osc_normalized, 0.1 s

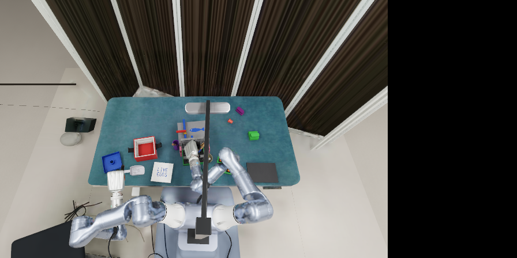R 373 11 163, 13 -24 -96, 86 52 -1, 21, tips -20 99 104, -39 118 131, -34 78 77, -48 82 65, -65 81 58. L 218 418 230, 64 1 -77, 76 2 64, 36, tips -5 97 119, 12 123 147, 13 81 72, 32 79 72, 49 80 66. Camera -114 24 1347, 48 1 -88, 2 -100 0

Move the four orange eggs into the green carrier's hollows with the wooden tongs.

[0.019, -0.143, -0.029, 0.000, 0.000, 0.000, 0.93, 0.000, 0.000, 0.000, 0.000, 0.000, 0.000, 0.000, 0.000, 0.000, 0.000, 0.000, 0.000, 0.000, 0.000, 0.000, 0.000, 0.000, 0.000, 0.000, 0.000, 0.000, 0.24, 0.000, 0.000, 0.000, 0.000, 0.000, 0.000, 0.000, 0.000, 0.000, 0.000, 0.000, 0.000, 0.000, 0.000, 0.000]
